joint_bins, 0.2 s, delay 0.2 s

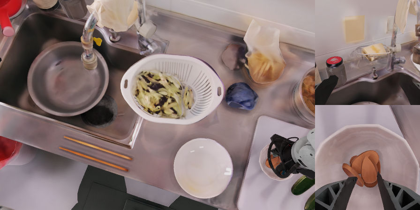R joints -138 49 91 -100 -2 -26 27, 364 -353 63, 0 0 -100, 52 85 0, 31. L joints 108 -47 -148 -86 -25 23 -81, 365 499 281, 83 -49 -26, -51 -86 -1, 82. Camera 173 -25 937, 27 9 -96, 31 -95 0

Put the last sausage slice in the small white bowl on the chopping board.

133 128 127 126 129 126 130 89 128 128 128 128 128 128 128 255
